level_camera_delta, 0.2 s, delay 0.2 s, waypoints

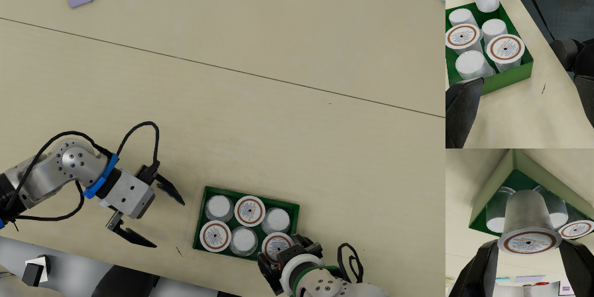R 84 749 30, -25 87 42, -89 -4 -45, 51. L -90 757 70, 72 52 -47, -54 -1 -84, 74. Camera 846, 0 97 24, 100 0 0

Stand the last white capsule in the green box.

R500538502500499501489 L500499500500499499501
